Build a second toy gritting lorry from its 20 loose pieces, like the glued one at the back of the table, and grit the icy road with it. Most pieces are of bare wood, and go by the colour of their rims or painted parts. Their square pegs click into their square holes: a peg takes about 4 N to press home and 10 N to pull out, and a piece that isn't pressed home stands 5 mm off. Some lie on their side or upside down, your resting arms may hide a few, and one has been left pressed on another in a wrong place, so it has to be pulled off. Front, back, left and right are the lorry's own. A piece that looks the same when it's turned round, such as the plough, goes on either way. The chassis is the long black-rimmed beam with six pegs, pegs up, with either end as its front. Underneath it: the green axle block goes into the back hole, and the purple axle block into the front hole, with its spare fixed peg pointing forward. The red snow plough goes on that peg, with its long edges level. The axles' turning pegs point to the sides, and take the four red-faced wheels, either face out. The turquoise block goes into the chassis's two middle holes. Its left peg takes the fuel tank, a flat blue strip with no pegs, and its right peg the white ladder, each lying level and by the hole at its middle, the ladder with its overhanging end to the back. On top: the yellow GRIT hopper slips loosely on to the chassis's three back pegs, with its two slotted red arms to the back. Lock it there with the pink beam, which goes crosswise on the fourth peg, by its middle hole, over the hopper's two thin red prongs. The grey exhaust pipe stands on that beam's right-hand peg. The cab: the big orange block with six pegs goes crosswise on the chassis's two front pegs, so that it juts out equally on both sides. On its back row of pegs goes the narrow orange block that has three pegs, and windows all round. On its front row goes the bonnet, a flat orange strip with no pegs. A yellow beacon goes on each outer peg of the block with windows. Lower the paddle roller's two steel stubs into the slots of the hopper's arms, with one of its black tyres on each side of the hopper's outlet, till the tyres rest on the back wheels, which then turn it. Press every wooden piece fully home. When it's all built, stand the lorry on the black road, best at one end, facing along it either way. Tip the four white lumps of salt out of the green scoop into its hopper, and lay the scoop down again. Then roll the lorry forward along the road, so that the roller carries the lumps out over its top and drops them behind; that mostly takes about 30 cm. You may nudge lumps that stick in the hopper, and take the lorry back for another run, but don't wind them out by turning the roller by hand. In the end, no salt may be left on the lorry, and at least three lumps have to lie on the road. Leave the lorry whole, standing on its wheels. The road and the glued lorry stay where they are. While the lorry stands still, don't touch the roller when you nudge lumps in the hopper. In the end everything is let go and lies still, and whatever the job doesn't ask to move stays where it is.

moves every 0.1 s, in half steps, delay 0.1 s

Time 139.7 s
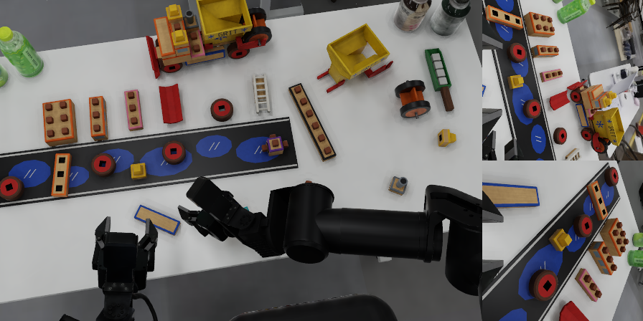C572 R473763320438564546559499581040e586696280 L449731301490550586598519500063e426697174

R546496556498528500500 L544512491508498501500
R546498556498528500500 L544512491508498503500
R548496563500530500500 L546508493510498504500
R545498558500528500500 L543508495510500502500
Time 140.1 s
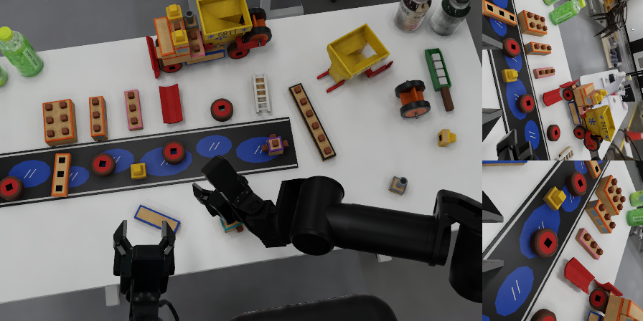C572 R480762330447564555572500569040e588697278 L456733299487544589598522504063e429698173

R545498558500526500500 L541508495510498504500
R549496561500528500500 L541508495509498506500
R547496558500528500500 L545506495510498502500
R547496558500528500500 L541506497512498504500
